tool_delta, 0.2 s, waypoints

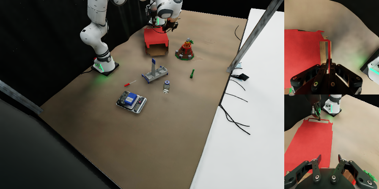R 224 580 1204, 0 86 51, 99 -7 13, 69. L 95 646 1482, 0 100 0, -4 0 100, 9. Camera 771, -5 80 60, 100 6 0

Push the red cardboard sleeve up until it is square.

R501488499500500517517 L535506499500500484491
